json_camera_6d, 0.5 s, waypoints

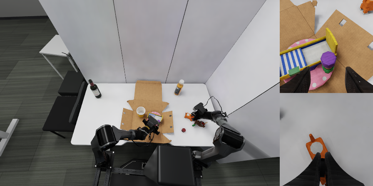R 425 166 991, -29 8 95, 83 -47 29, 5. L 117 232 944, 54 -11 83, 72 57 -39, 45. Camera 1022, -1 -55 -84
{"right": {"position": [0.425, 0.166, 0.991], "rotation": [-0.477, -0.876, -0.068, 0.830, -0.475, 0.292], "gripper": 0.005}, "left": {"position": [0.117, 0.232, 0.944], "rotation": [0.434, -0.812, -0.391, 0.722, 0.573, -0.388], "gripper": 0.045}}

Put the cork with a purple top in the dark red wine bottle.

{"right": {"position": [0.423, 0.170, 0.993], "rotation": [-0.477, -0.877, -0.059, 0.831, -0.472, 0.295], "gripper": 0.000}, "left": {"position": [0.117, 0.235, 0.949], "rotation": [0.409, -0.816, -0.407, 0.737, 0.559, -0.380], "gripper": 0.045}}
